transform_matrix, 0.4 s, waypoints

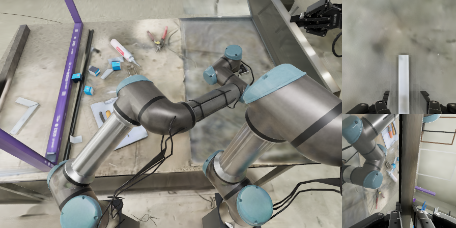R 496 -443 533, 48 76 -44, -1 51 86, 19. L 597 -363 33, 3 -16 -99, -98 -20 1, 52. Camera -81 -10 934, 53 -2 -85, -6 -100 -1
right matrix: -0.875 -0.015 0.484 0.496 0.410 0.509 0.757 -0.443 -0.257 0.861 -0.439 0.533; gripper: 0.019
left matrix: 0.197 -0.980 0.025 0.597 -0.966 -0.199 -0.163 -0.363 0.164 0.008 -0.986 0.033; gripper: 0.052

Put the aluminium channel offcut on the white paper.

right matrix: -0.876 -0.012 0.483 0.496 0.410 0.509 0.757 -0.443 -0.255 0.861 -0.441 0.534; gripper: 0.000
left matrix: 0.199 -0.980 0.029 0.599 -0.966 -0.201 -0.165 -0.368 0.167 0.005 -0.986 0.013; gripper: 0.012
